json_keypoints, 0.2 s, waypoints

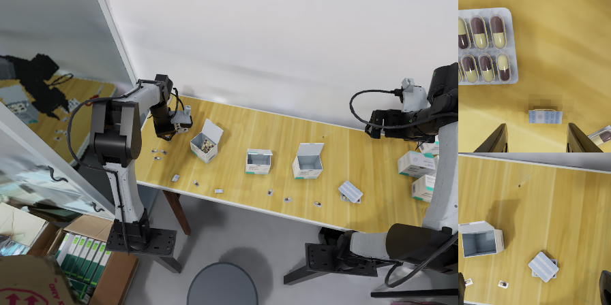R 276 -349 310, 46 2 -89, 1 -100 -2, 98. L 388 302 37, 5 0 -100, -94 -34 -5, 42. Camera -156 41 862, 51 2 -86, 9 -100 2
{"right": {"points": [220.7, -352.0, 416.2, 275.8, -290.0, 311.3, 276.8, -408.1, 308.6]}, "left": {"points": [382.4, 301.8, 156.9, 359.0, 291.8, 35.6, 417.5, 312.9, 38.6]}}

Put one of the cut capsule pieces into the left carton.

{"left": {"points": [378.0, 302.2, 154.7, 350.2, 292.3, 34.4, 408.4, 313.1, 35.1]}}
